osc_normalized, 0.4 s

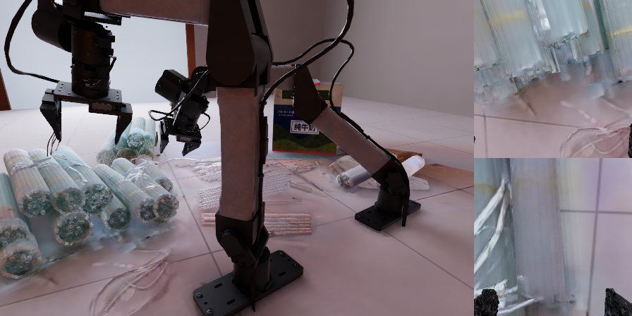R 439 184 126, 49 20 -85, -12 -95 -30, 65. L 271 408 241, 27 15 -95, -17 -96 -20, 93. Camera -311 456 383, 78 -52 -34, -55 -83 0

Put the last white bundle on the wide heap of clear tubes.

[-0.009, 0.049, -0.062, 0.006, -0.002, 0.009, -0.41, 0.000, 0.000, 0.000, 0.000, 0.000, 0.000, -1.00]
